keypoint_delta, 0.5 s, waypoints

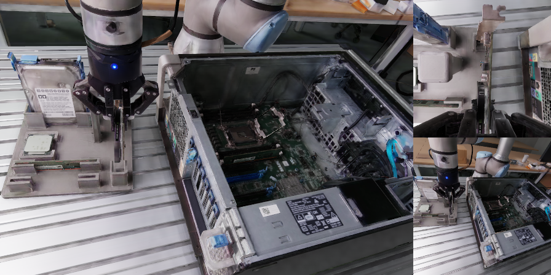R -87 393 372, 0 100 0, 98 0 19, 16. Camera 502, 13 73 67, 98 -18 0

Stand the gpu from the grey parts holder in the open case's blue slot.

R529355496515501502485501497
